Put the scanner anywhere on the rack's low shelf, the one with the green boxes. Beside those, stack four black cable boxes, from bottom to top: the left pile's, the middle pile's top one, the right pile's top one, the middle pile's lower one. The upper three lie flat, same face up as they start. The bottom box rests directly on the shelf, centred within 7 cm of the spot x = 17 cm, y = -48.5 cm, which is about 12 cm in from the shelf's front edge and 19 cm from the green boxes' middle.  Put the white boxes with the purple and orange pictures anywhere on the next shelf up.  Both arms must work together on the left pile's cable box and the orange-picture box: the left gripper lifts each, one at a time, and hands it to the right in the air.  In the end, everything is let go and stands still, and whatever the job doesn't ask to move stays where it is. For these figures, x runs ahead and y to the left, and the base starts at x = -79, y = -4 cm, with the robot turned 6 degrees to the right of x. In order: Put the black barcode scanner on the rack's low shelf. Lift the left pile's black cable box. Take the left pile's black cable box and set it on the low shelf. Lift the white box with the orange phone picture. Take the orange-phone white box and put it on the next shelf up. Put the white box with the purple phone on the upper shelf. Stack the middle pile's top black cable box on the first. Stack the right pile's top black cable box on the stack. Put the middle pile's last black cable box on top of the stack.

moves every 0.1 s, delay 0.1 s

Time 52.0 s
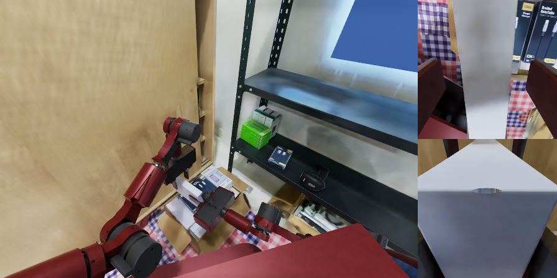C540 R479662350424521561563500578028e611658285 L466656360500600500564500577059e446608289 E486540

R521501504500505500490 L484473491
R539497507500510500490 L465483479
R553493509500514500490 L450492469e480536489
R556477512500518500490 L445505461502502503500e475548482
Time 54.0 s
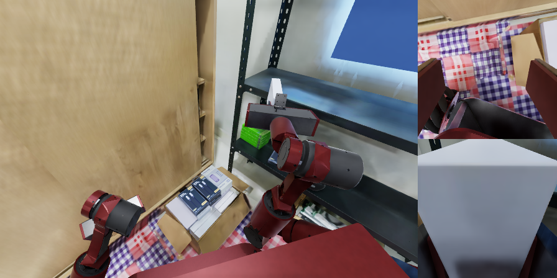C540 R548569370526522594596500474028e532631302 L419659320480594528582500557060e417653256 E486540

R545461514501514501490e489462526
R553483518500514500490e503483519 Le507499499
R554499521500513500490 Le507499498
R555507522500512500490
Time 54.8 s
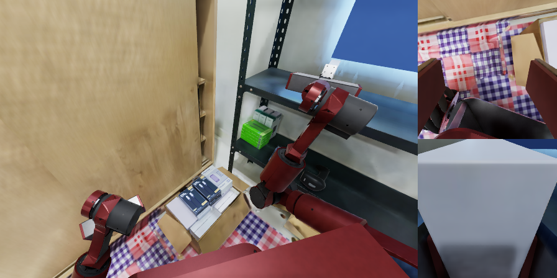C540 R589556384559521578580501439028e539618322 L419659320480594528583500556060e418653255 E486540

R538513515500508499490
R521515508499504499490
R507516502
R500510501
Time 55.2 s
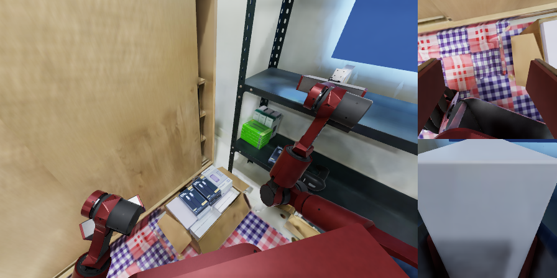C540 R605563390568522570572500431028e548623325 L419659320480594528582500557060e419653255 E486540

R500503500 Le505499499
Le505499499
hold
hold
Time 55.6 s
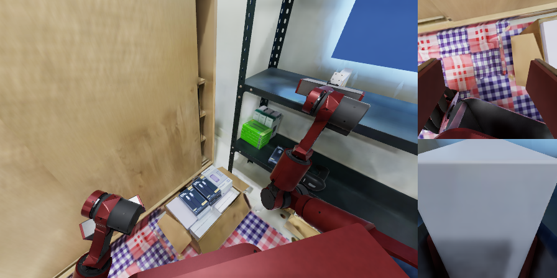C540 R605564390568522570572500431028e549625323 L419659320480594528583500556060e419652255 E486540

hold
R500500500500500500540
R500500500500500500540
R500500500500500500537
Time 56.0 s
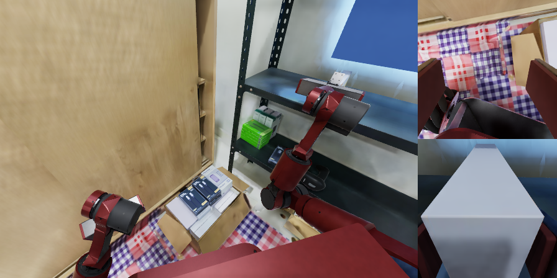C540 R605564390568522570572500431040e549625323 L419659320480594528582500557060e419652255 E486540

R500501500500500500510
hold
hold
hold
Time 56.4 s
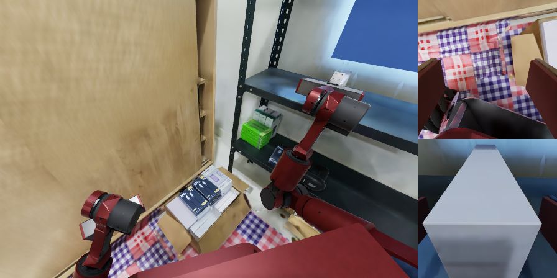C540 R605564390568522570572500431077e548625323 L419659320480594528582500557060e420652255 E486540

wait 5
R493498493
R486495486
R480494479
R476494475
R466497465500498505500
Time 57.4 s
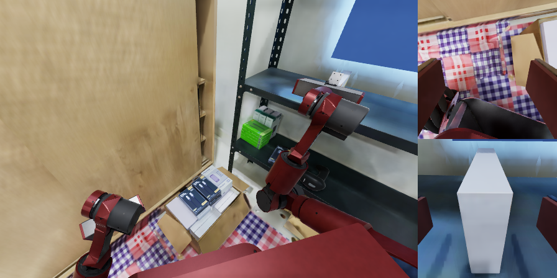C540 R599562383568521571572500431077e543623320 L419659320480594528582500557060e420652255 E486540

R457500457500496509500
R453519464500493513500
R454539474499491517500e467508451
R462556490498490518500e484522450
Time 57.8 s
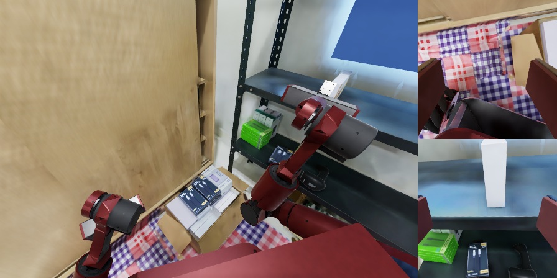C540 R581566369558530575576511436077e530622309 L419659320480594528582500557060e420652255 E486540

R469565502498490518500
R475569508497490517500
R476569509498491517500
R477569509498491517500
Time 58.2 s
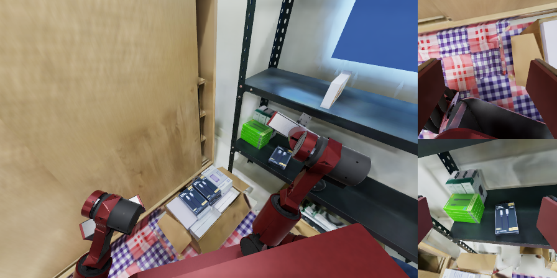C540 R568593369536545581579532447077e530634290 L419659320480594528582500557060e420652255 E486540

R477569509497491517500
R476569510497491518500
R475568510497490518500
R474567509497489519500
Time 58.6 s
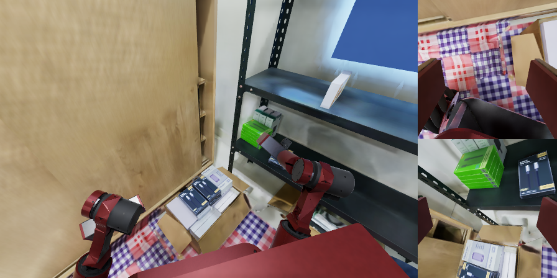C540 R557621374511554584574552457077e541647272 L419659320480594528582500557060e420652255 E486540

R474568509496489520500
R472567510495489521500
R470565510495489523500
R468563511494488524500e539514490
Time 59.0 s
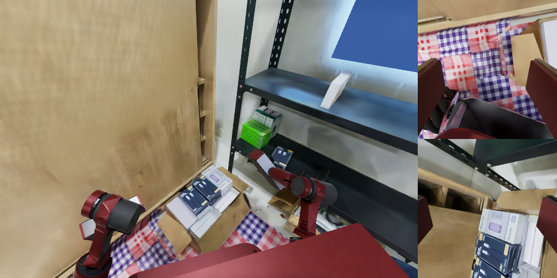C540 R544648379480557580561571465077e554654259 L419659320480594528582500557060e420652255 E486540

R467562511493487525500e540513500
R470559512493488523500
R470556512494490522500
R476546513496494514500
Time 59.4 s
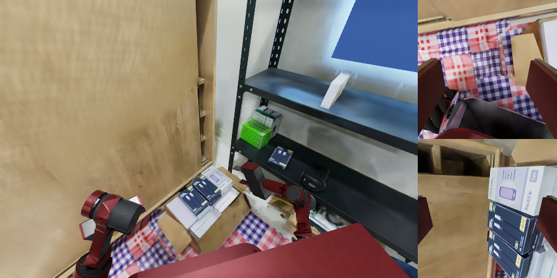C540 R530674383447551568539586467077e567659258 L419659320480594528582500557060e420652255 E486540

R482538514498497507500
R486528513
R490523511
R495512506
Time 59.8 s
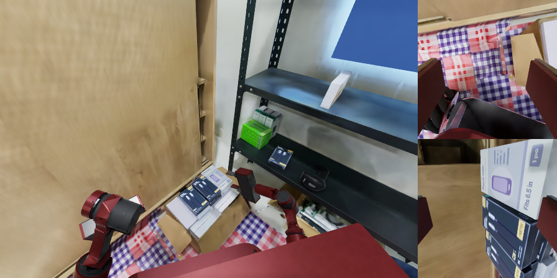C540 R523690389439547564532589466077e569659263 L419659320480594528582500557060e420652255 E486540

R498503501
hold
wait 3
R494502508
R487504514
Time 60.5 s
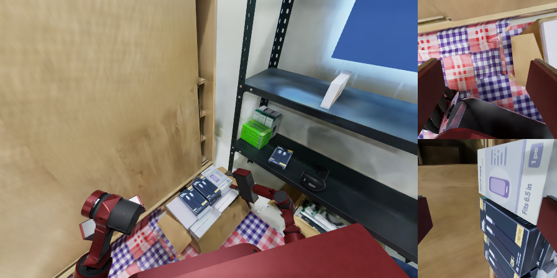C540 R522691391439546564532589466077e569659265 L419659320480594528582500557060e420652255 E486540

R480504522
R475505528500501500500
R474505529
R474505528
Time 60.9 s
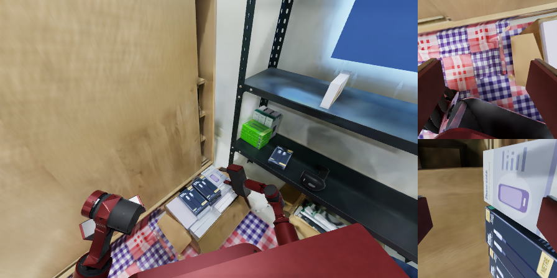C540 R513694400439546565531589466077e565657274 L419659320480594528582500557060e420652255 E486540

R484509518
R492512508
R500512499
R506508494
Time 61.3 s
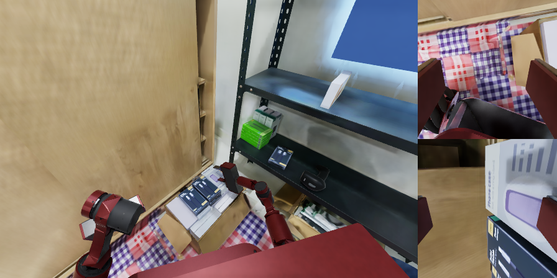C540 R507698406439546565532589466077e562655280 L419659320480594528582500557060e420652255 E486540

R509505492
R508506491
R509504490
R511502489
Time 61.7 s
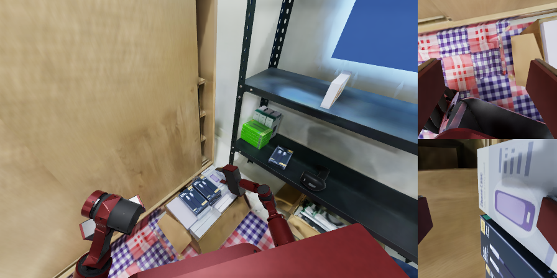C540 R511700403440546565531589466077e564656278 L419659320480594528582500557060e420652255 E486540

R511501488
R511500488
R511501488
R510501489
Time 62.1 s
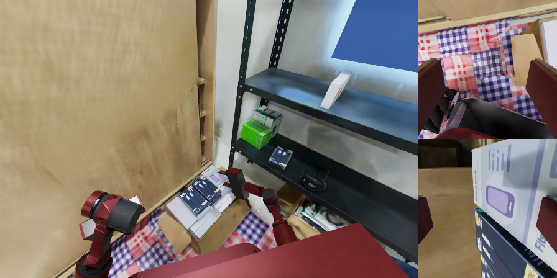C540 R514700399439546565531589467076e566657273 L419659320480594528582500557060e420652255 E486540

R506491493
R502481498
R510477490502500501500
R520477481503500503500
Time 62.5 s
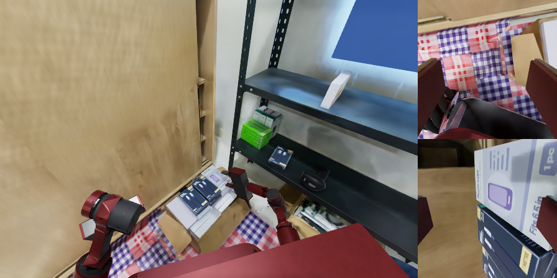C540 R518695396439546565531589467076e568658268 L419659320480594528582500557060e420652255 E486540

R530485472505500505500
R536490467506500506500
R529512473504501505500
R518529483503500503500
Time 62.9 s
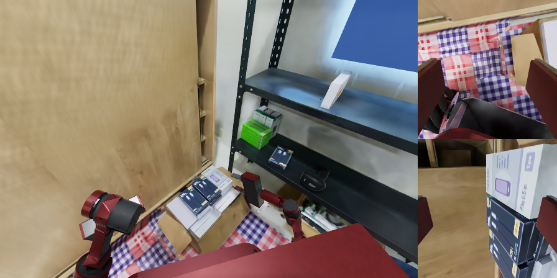C540 R530690384436536568525593474076e574660256 L420659320480594528582500557060e420652255 E486540

R508538491
R503542497
R500536500
R500528501
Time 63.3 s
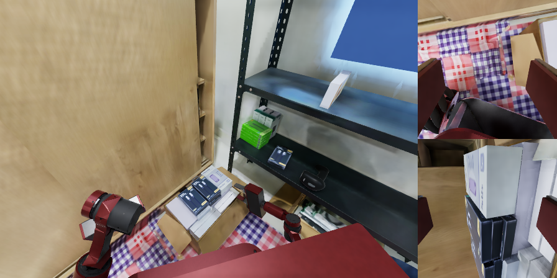C540 R533705380435534568524594475076e576660254 L419659320480594528582500557060e420652255 E486540

R500514501
R500504500
hold
hold
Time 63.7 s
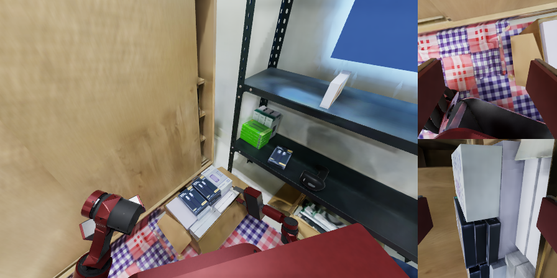C540 R533711381435534568523594475076e575660256 L419659320480594528582500557060e420652255 E486540

hold
R498491501499500499500
R496483502498500498500
R493468504497500497500
R491456505496500496500
R489449506496499494500
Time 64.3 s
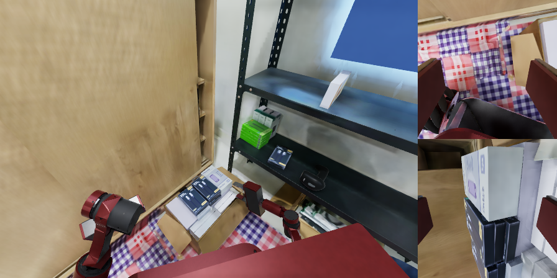C540 R531700382437539568525592471076e575660255 L419659320480594528582500557060e420652255 E486540

R487446508496499494500
R485475513498499495500
R483505517499499497500
R486516513
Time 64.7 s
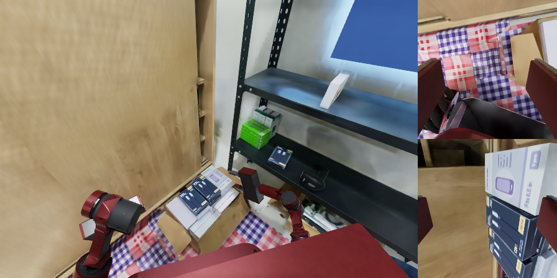C540 R525686387439546564531589466077e572660260 L419659320480594528582500557060e420652255 E486540

R490515510
R495510505
R498503501
hold
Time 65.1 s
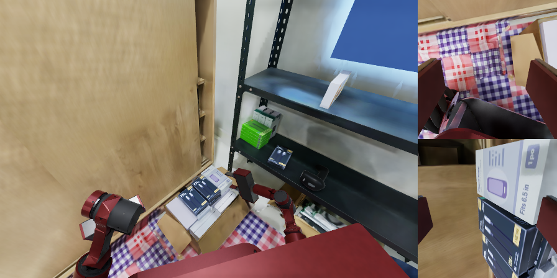C540 R522692390439547564532588465077e570659264 L419659320480594528582500557060e420652255 E486540

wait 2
R494502507
R487503514
R479504522
R475505527
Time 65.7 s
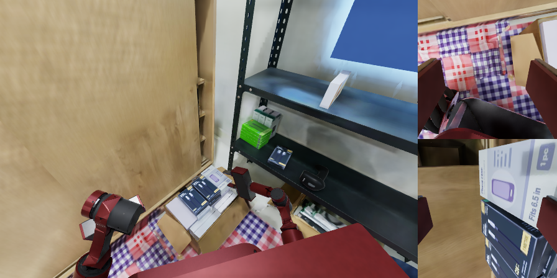C540 R518692394439547564532588466077e568658268 L419659320480594528582500557060e420652255 E486540

R473505529
R474505529
R483508518
R492512508
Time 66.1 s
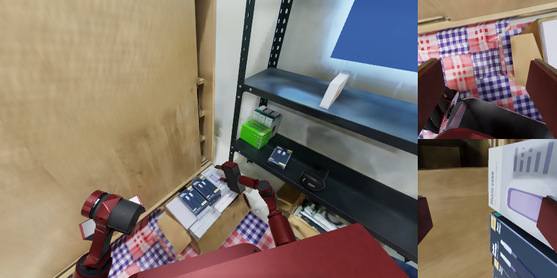C540 R508695405439547564532588466077e564656279 L419659320480594528582500557060e420652255 E486540

R500512499
R506509494
R508506493
R509507491
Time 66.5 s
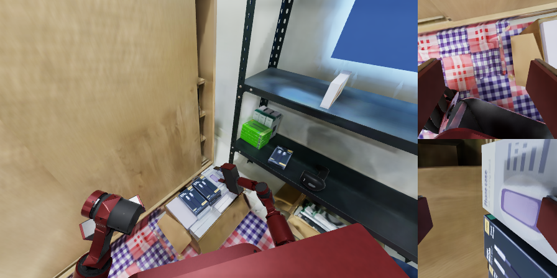C540 R508699405439547564532588466077e564656280 L419659320480594528582500557060e420652255 E486540

R510505490
R511502489
R511501488
R512501487
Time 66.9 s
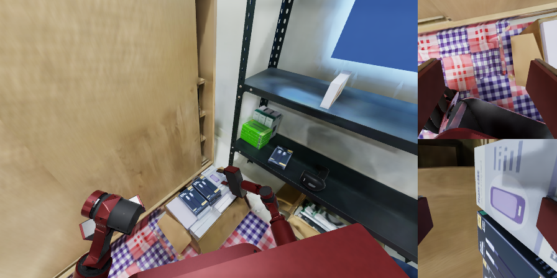C540 R512700401439546564532589467076e566657276 L419659320480594528582500557060e420652255 E486540

R511501488
R511501488
R506491493
R502481497
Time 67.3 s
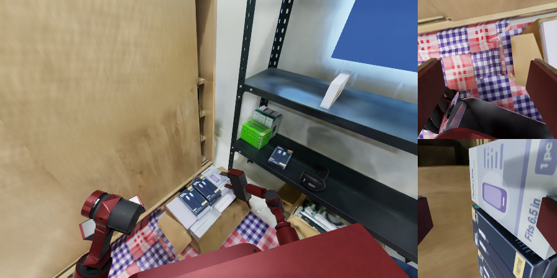C540 R517699396439547564532589466076e568658270 L419659320480594528582500557060e420652255 E486540

R510477491502501502500
R520477482504501503500
R530485471505500505500
R536490466506500506500
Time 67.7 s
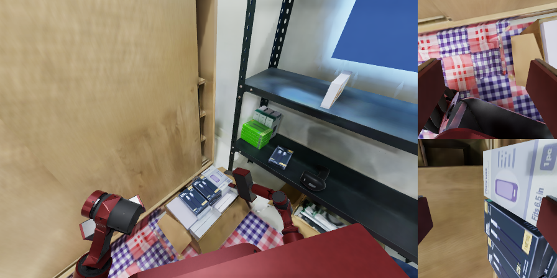C540 R522690391438542566529591470076e571659263 L419659320480594528582500557060e420652255 E486540

R529512473504500505500
R519528483503500503500
R509538492
R502542498
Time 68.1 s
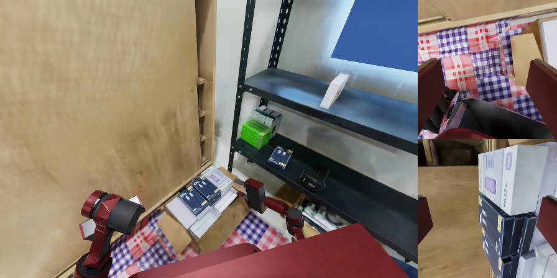C540 R532697381435534568524594476076e577661253 L419659320480594528582500557060e420652255 E486540

R500536499
R500528501
R500515501
R500504500
